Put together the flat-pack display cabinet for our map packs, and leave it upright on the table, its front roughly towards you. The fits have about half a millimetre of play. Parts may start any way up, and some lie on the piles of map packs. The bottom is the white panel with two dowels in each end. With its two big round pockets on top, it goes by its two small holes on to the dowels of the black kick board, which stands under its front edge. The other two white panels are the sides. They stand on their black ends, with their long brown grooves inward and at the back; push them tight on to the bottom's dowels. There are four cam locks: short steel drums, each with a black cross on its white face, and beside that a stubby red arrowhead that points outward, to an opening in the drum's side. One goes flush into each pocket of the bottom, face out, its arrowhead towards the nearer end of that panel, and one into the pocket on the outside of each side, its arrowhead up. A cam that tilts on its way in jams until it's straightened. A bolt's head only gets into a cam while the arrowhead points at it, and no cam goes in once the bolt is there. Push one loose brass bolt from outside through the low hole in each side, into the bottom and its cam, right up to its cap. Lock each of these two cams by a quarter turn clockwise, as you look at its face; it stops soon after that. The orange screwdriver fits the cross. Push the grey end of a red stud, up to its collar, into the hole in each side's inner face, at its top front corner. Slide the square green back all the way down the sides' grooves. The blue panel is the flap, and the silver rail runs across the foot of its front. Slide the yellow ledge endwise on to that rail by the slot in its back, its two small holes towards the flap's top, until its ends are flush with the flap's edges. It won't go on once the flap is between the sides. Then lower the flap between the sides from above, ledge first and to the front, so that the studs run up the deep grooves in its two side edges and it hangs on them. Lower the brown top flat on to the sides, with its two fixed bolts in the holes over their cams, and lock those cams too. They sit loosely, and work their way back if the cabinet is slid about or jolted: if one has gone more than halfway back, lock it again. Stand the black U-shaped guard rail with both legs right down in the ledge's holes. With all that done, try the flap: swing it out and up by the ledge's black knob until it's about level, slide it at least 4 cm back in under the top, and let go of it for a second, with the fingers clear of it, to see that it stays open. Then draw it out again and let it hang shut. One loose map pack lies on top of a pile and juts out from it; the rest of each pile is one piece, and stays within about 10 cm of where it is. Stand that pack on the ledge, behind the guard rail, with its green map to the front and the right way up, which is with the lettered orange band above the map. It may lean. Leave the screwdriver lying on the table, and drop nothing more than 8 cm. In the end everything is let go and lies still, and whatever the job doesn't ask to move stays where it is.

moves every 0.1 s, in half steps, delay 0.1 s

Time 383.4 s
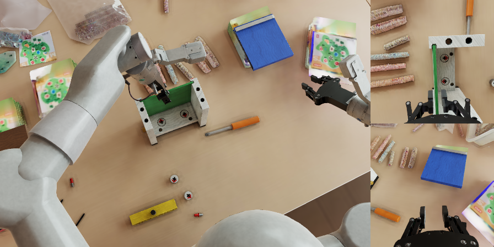C573 R585736354446555564576500565029e650651254 L487736348524597509536499407014e435653273

R448510469480496497494 L453494468507500483486
R412510451471490498500 L415492447510498472495
R392514439464488496500 L399492428513500462500
R384516432465484492500 L398502426513496460500e393550362
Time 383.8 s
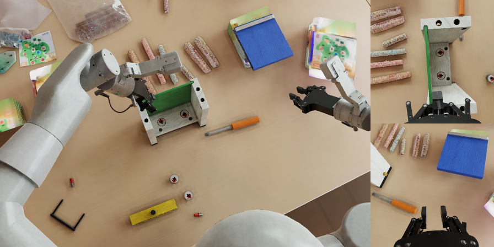C573 R574740345447568551574510566024e650653257 L475734340539591514535500406000e421655260

R384516431469480491500 L419512424514496458500e422558370
R390518426472476488500 L470532436513498462500
R393522421476474483500 L508548448511498468500
R399524416483470481500 L540552459507500473500
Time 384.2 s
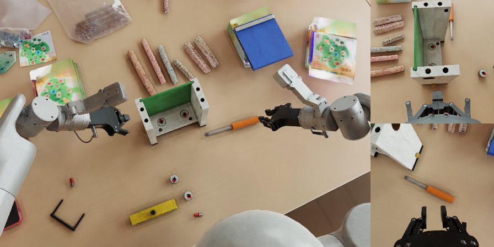C573 R553745329449582525567519572024e647661270 L464737327563574524536500407000e406664238

R404524411485464479500 L543554466506498477500
R412526407489464478500 L531532479504500487500
R412528405494462478500e426580587 L507514490
R418534392496458476500e408586584
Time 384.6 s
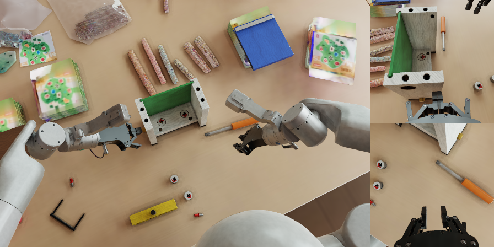C573 R536751312462592507552516584024e636672288 L470745321572564527536499407000e405671233

R417542381498458479500
R422542379502456478500
R424540379506454477500
R426538384508454477500
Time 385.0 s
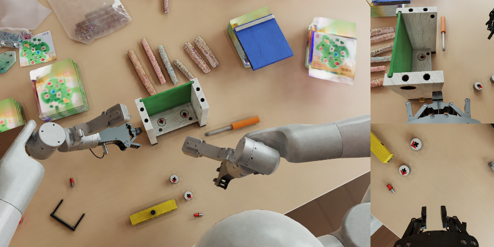C573 R522761289479598499529507596024e612686304 L470745321572564527536499407000e405671233

R428538387508456479500e305502554
R440530409507464483500e328480537
R454520440508470488500
R473510472504484495500
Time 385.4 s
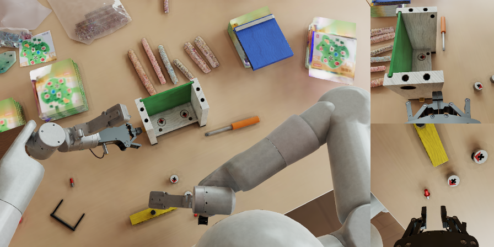C573 R510768268494600499502501600024e580689313 L470745321572564527536499407000e405671233

R490502491e472488503
Re489488503
R496498505
hold
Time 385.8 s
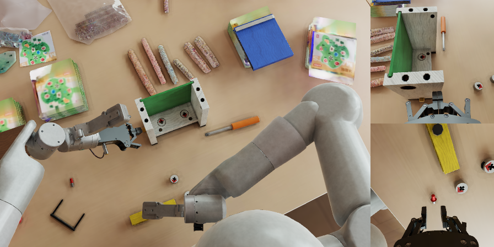C573 R508769265496600500498500600024e573688313 L470745321572564527536499407000e405671233

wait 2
R500520500502496501500
R499538502502492501500
R504550493499492498500e484500498
R504552495499492498500e477492502
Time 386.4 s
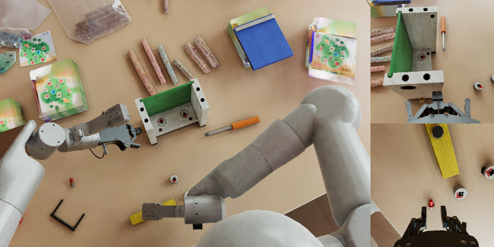C573 R507774266495600501494499600024e572690312 L470745321572564527536499407000e405671233

R499544504501494498500
R501538502
R503522497498500499476e490498499
R504508495500500500476e491490504
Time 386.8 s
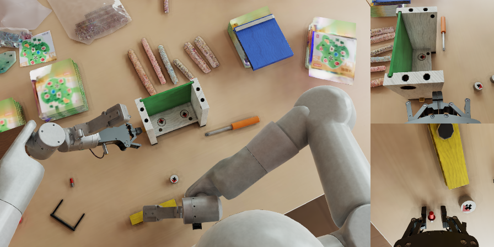C573 R507782266496600500491500600018e570690312 L470745321572564527536499407000e405671233

R499498502502500501488
R500498500500500500494
R500500500500500500494
R500500500500500500494
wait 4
R500482500
R501464498
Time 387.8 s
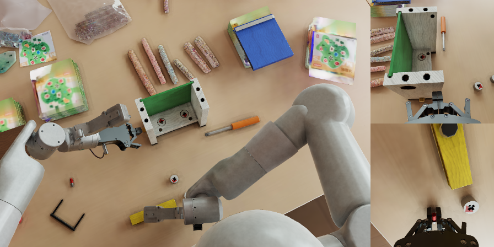C573 R508782266496600500491500600007e569688313 L470745321572564527536499407000e405671233

R494446507499504504494
R492434512497508510494e515442521
R487448534494524523494e566462516
R482466549488536534494
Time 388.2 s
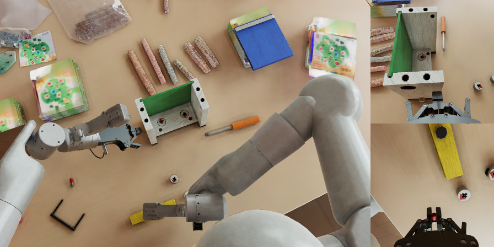C573 R506771266490599498497502600007e573682315 L470745321572564527536499407000e405671233

R487478553484544537494
R490480549483546539494
R490480549483548539494
R493482548481546538494
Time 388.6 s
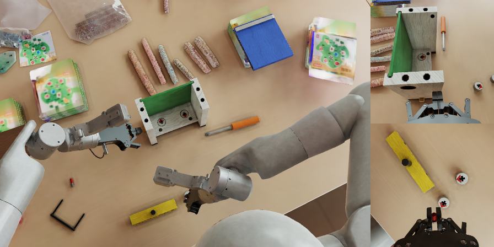C573 R501765277460592495525515596007e596682313 L470745321572564527536499407000e405671233

R492482550481544538494
R492482550483546539494
R492482550483546539494e573526446
R493484546481544538494e559528446
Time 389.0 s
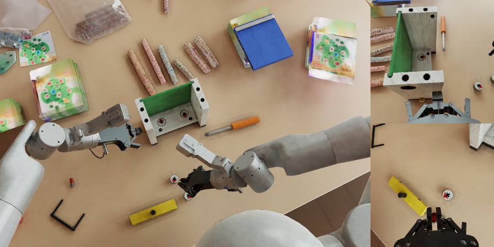C573 R497760288433575502545538581007e615685304 L470745321572564527536499407000e405671233

R493486546481544538494
R492488545481544538494
R489486547483544539494
R490486545481542538494
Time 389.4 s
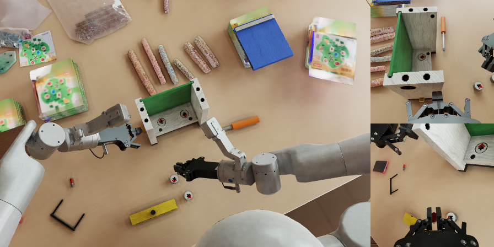C573 R493754299417552519553562558007e623690296 L470745321572564527536499407000e405671233

R488486544481542540494
R486486544482542541494e490560462
R484486541482542541494e482568460
R485488539482542541494
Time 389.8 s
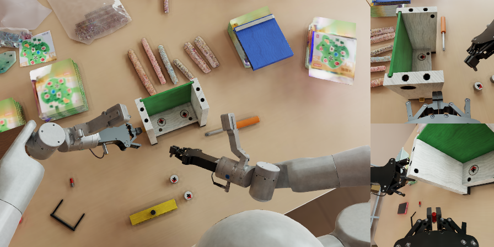C573 R490749310414529542544583533007e621700290 L470745321572564527536499407000e405671233

R483486539482542541494
R482484541482542541494
R482482543482540543494
R482482543482540543494
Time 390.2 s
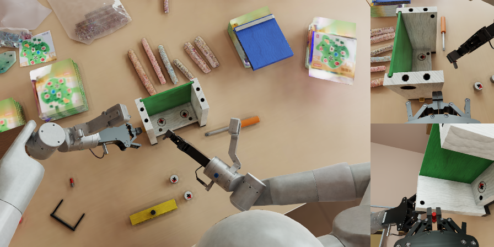C573 R488744321425509566523597512007e613714281 L470745321572564527536499407000e405671233

R485488533487534534494e442568426
R485492523489526526494e448554427
R495502509490514514494
R498506499495504505494
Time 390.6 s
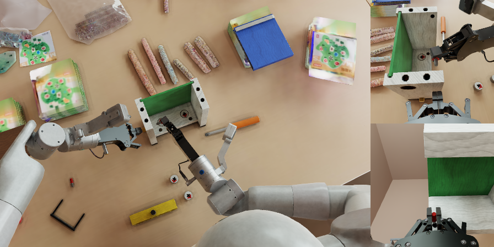C573 R485740328440500580502600501007e603725270 L470745321572564527536499407000e405671233

hold
hold
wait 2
R491500495501502496494 L506500502
R481498493502502494494 L512500503
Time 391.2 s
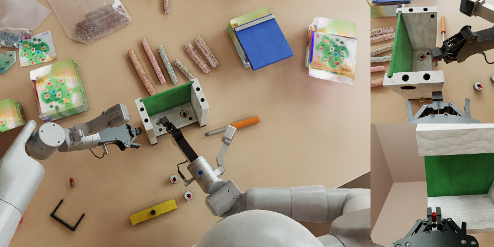C573 R485741328441501581501600500007e602726268 L470745321572564528537499407000e405671233

R483496493 L515500504
R492498498e494508484 L517498505
R496500499e498508479 L512498503
R497506497 L506498502
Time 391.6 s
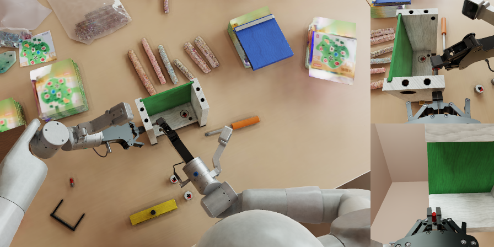C573 R482740327442501581503600501007e599727268 L472745322572564528537499407000e405671234

R496502499
R496500499
hold
R496500499e497506481
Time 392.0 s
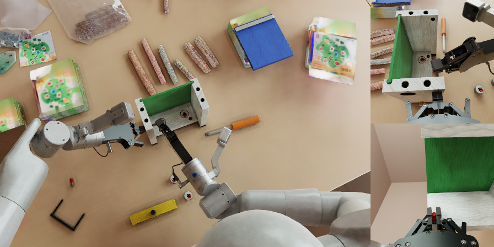C573 R482741327442501581503600500007e598728266 L473745322572564527537499407000e405671235

R494502498e494508478
R493504494
R495502496
hold
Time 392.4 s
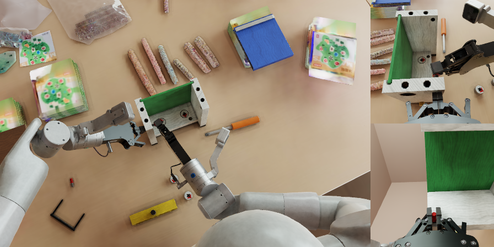C573 R480741327442501581503600500007e597729264 L473745322572564527537499407000e405671235

hold
hold
R496500499
R492500498
R491500495
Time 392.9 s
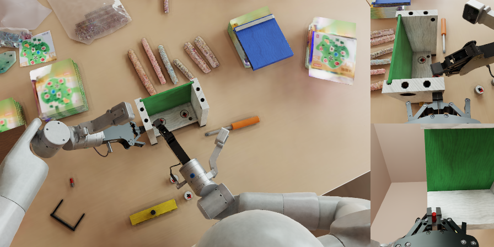C573 R480741326442501581503600500007e597729264 L473745322572564527537499407000e405671235

R491500495
R492500498e494504486
R496500499e497504487
R499502498
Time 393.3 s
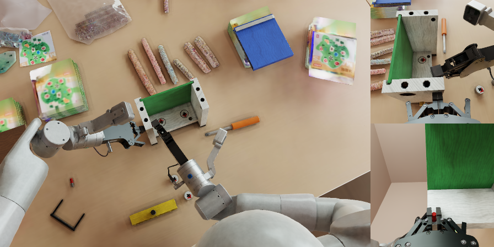C573 R479741326442501582503600501007e596730263 L473745323572564528537499407000e405671235

hold
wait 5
R499500498500498500514
R499500498500500500511
R498500499500500500508
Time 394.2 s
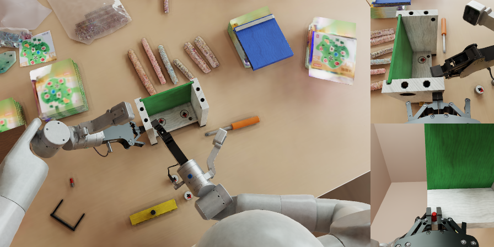C573 R479741326442501581503600500012e596730262 L473745323572564527537499407000e405671235

hold
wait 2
R510498488 L490500497
R517498476 L481500493
R523502469 L473500493
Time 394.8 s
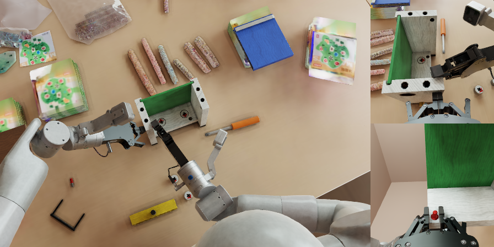C573 R479741324441501581503600500016e596730261 L472744322572564527536499407000e405671234

R526504472e522500465 L469502493
R519504484e514502471 L478504496
R511508497 L488504499
R505502504 L492502500
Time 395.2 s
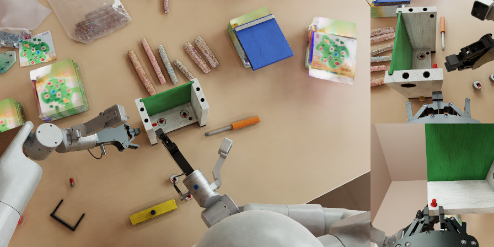C573 R482741319441501581503600500016e600730257 L469744321572564527536499407000e405670233

R505500504 L492502500
R503500503 L494502500
L496502501
hold
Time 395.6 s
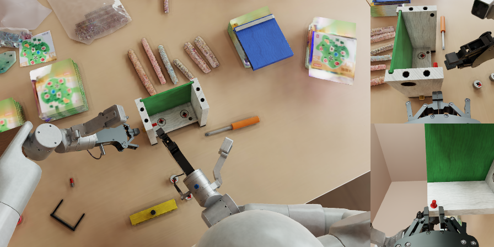C573 R483741320441501581503600500016e600730257 L468744321572564527536499407000e405670233

hold
hold
hold
R523508508502490494483 L482490491503514505523
R547516517505482489483 L464480482506528510523
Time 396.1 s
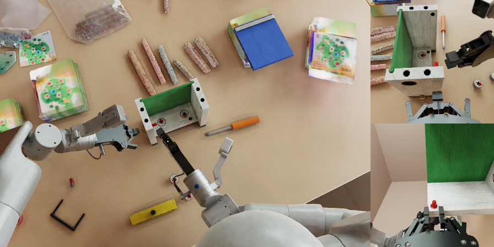C573 R483741320440502580503600500012e602728258 L468744320572564526534499406002e405670233

R568514509504464487492 L441464480510540517517
R571508493499446487500 L429456472513550520500
R593502509498442491500 L426458475513552520500
R608500528497444497500e606380536 L427466478513550520500
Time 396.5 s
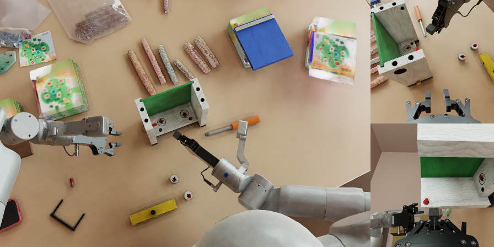C573 R495744319418507557509600501000e622715265 L455738313569572507501508400022e405665235

R622498548496452501500e574396525 L431482479513552520500
R626502556493456504500 L434498477513554520500
R583504581492458508500 L436520476513554522500
R538500610490462514500 L432534475512554524500
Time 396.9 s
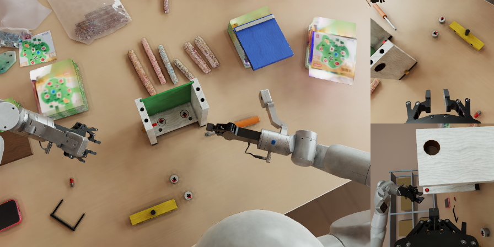C573 R517744326402506521505600498000e635697272 L440736307557582489461515409022e407658241

R495484592501470511500 L440556475510554524500
R474480565512476503500 L446570477511554522500
R479482530508486502500 L453576476509556519500e511516522
R489486516 L454576477509554519500e506524510
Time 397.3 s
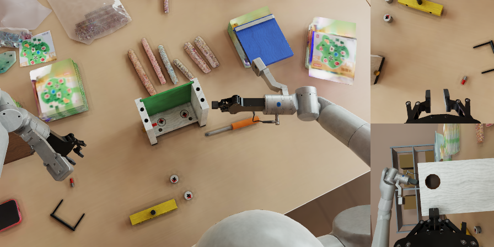C573 R518743340400501500501600499000e625703283 L426748302533592478425512435022e410657246

L455578475509554519500
L459580474510554515500
L471564477507542510500
L465552478506542514500
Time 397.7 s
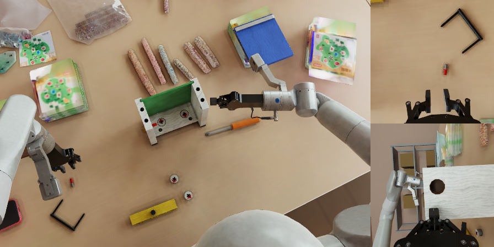C573 R517742341400501499501600500000e624703285 L416764298511597477406503467022e410661247

L487530486502524507500
L508510494
L508500502
L506500502
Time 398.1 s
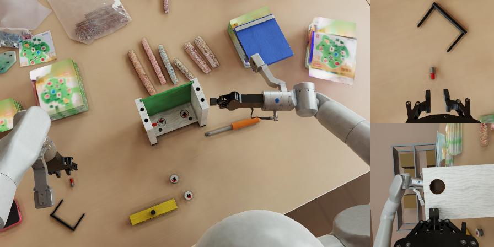C573 R517742341400501499501600500000e624703285 L412769296503598478402499480022e410662246

L504500501
L504500501
hold
hold
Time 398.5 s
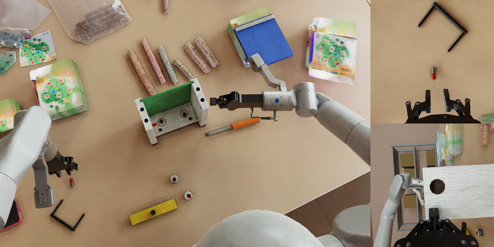C573 R517742341400501499501600500000e624703285 L412769296504597478402499481022e410663247

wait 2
L503520497
L504538493
L507550490
L505552489
L505546489e510510515
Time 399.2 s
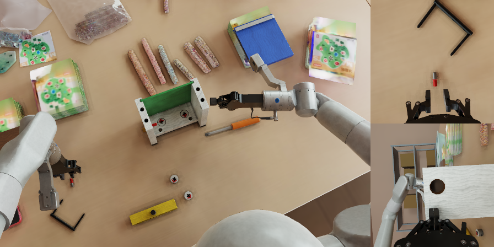C573 R517742341400501499501600500000e624703285 L413776295503597478402499481022e410666247

L505538491e510504517
L495518496499502502477
L496506499500500500477
L498502499500500500489
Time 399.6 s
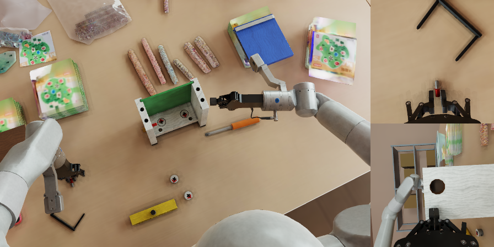C573 R517742341400501499501600500000e624703285 L414782294504597478402499482009e412667249

L499502498500500500494
L501502498500500500494
L500502500500500500494
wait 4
L501482498
L501464498
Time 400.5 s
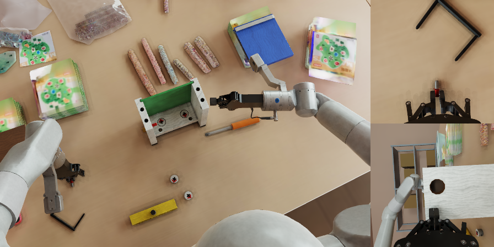C573 R517742341400501499501600500000e624703285 L414782293504597478402499482007e411667249

L510440501505494497494
L523428500508488494494
L558434493521474485494
L592446488532460476494
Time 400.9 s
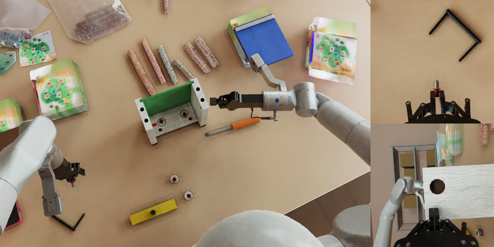C573 R517742341400501499501600500000e624703285 L419771293509598483403505475007e408660242

L612448479533454470494
L619446481533452470494
L619448489529450471494e487526382
L618450500523448471494e497530408
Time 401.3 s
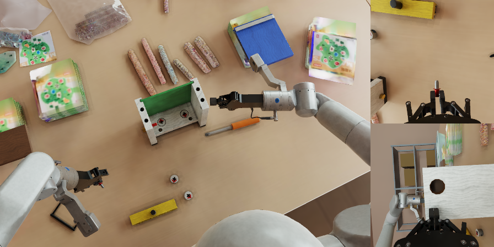C573 R517742341400501499501600500000e624703285 L442761290530594514421532447007e402657219

L611458510514450473494
L607462519507452473494
L600464536499454475494
L595470545490456476494
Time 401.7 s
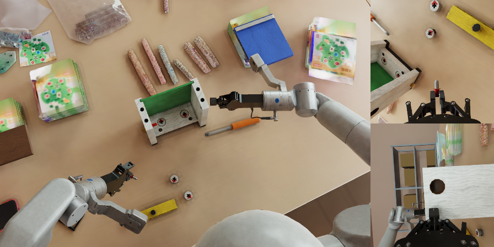C573 R517742341400501499501600500000e624703285 L465752293538586535456550426007e401661211

L592472565483456479494
L592474573475456478494e518530615
L590476595469456479494e534540630
L591480606461456477494
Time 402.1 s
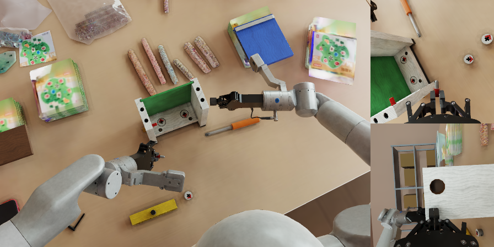C573 R517742341400501499501600500000e624703285 L483747307539585535494540409007e405665231

L583480612460460479494
L577480613460460479494
L560484591467468483494
L547486571475476487494e560528562
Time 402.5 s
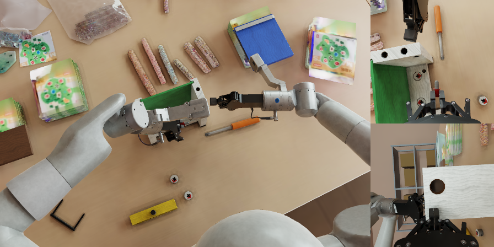C573 R517742341400501499501600500000e624703285 L499744328544587521527509404007e417671256

L523494537487486494494e533522530
L511496511
hold
L501496504
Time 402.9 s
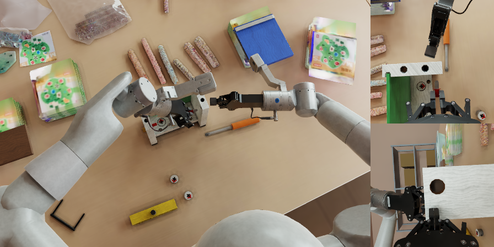C573 R517742341400501499501600500000e624703285 L504743334546587517535500406007e424674263

L499496504
L499496502
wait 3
R496500499 L507496504499498502494
R491500495 L515494506498496506494
R487502494 L517494505
R485502494 L510498503
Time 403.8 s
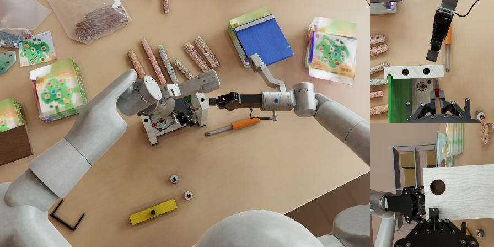C573 R516742341400501499501600500000e623703285 L505742335544588517537500407007e425674264

R491500495 L504500501
L504500501
L506500502
L506500502
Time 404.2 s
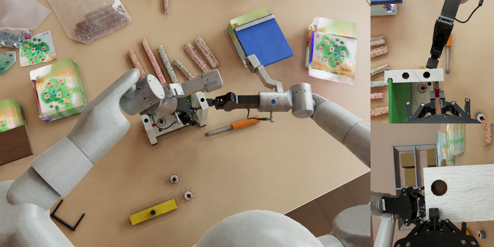C573 R514741340400500499500600500000e623703285 L506742335544588518537500407007e426674265

L506500502
L504500501
L506500502
L508500502
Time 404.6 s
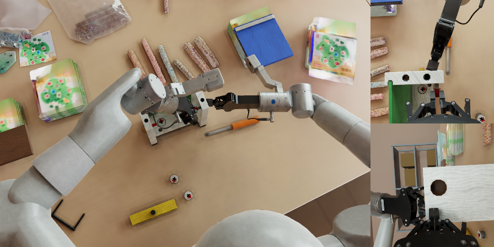C573 R514741340400501499501600500000e623703285 L507742336543588517537500407007e427674266

L508500502
L504500501
hold
hold
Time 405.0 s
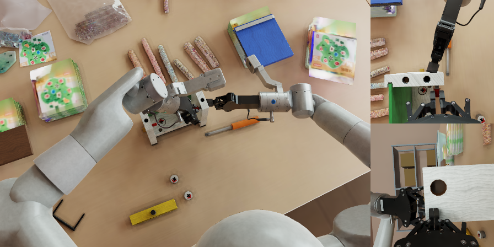C573 R514742340400501499501600500000e623703285 L507742336543588517537500407007e427674266

L506500502
L510500503
L512500503
L512500503
L508500502
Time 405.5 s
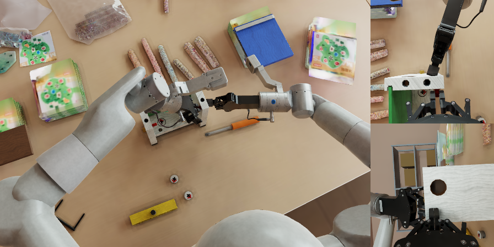C573 R514742340400501499501600500000e623703285 L509742336543588517537500407007e428674267

hold
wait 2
L502500501498500499514
L502500501500500500511
L500500500500500500507
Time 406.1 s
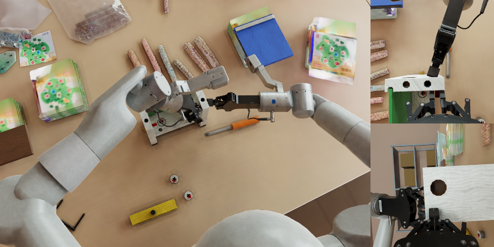C573 R515742340400501499501600500000e623703285 L510742337543588517537500407012e429674268

hold
hold
hold
R509502505 L493486496
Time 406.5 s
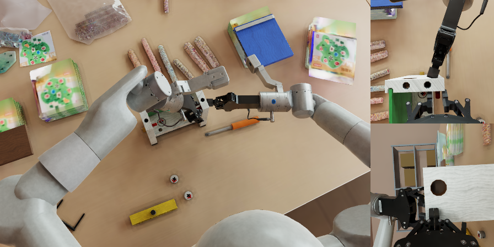C573 R515741340400501499501600500000e623703285 L510742337544588517537500407016e429674267

R518502509 L487474494
R526500511 L480466497
R526498511 L480466497
R516500509 L488480499
